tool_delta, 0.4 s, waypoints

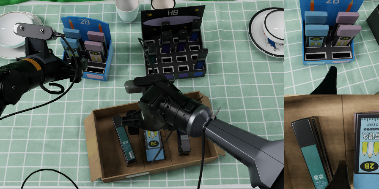R 13 755 240, -7 100 7, 99 6 12, 64. L -178 626 353, 29 74 61, 95 -16 -26, 78. Camera 851, -1 92 39, 100 1 0

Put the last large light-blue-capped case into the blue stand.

R504509566494491500499 L500500500500500500501
